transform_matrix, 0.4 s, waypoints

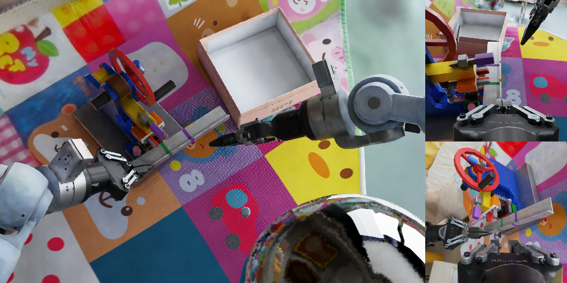R 399 -75 145, 33 79 -52, 15 -59 -80, 17. L 422 50 101, 15 -69 -71, -98 -21 0, 3. Camera 33 93 1113, 35 -15 -92, -40 -92 0
right matrix: 0.933 0.146 0.330 0.399 -0.187 -0.588 0.787 -0.075 0.309 -0.796 -0.521 0.145; gripper: 0.017
left matrix: 0.147 -0.978 0.149 0.422 -0.694 -0.209 -0.689 0.050 0.705 -0.003 -0.709 0.101; gripper: 0.003

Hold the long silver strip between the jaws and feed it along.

right matrix: 0.856 0.426 0.292 0.417 0.003 -0.570 0.821 -0.077 0.516 -0.703 -0.490 0.152; gripper: 0.026
left matrix: 0.147 -0.978 0.148 0.422 -0.693 -0.209 -0.691 0.050 0.706 -0.001 -0.708 0.102; gripper: 0.000
